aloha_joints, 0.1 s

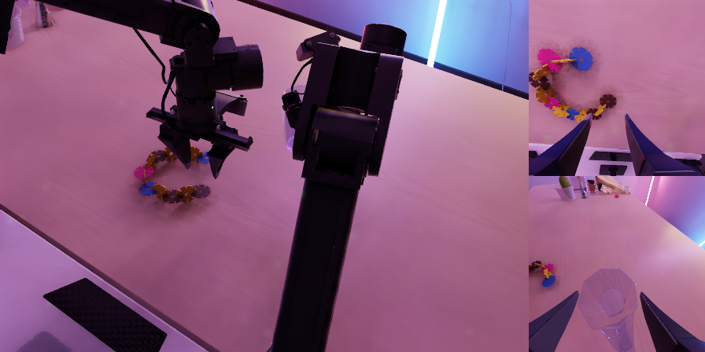R joints 21 124 96 -15 -39 -34, 482 -6 103, 28 79 -54, 94 -34 -2, 86. L joints -41 113 90 -67 -1 -50, 275 56 64, -2 0 -100, 15 -99 -1, 45. Camera -268 -476 707, 60 45 -66, 60 -80 0
[-0.707, 1.965, 1.568, -1.169, -0.015, -0.876, 0.51, 0.361, 2.156, 1.668, -0.269, -0.675, -0.588, 0.98]

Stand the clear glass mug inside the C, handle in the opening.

[-0.667, 1.890, 1.565, -1.247, -0.014, -0.836, 0.52, 0.382, 2.197, 1.701, -0.232, -0.657, -0.559, 1.00]
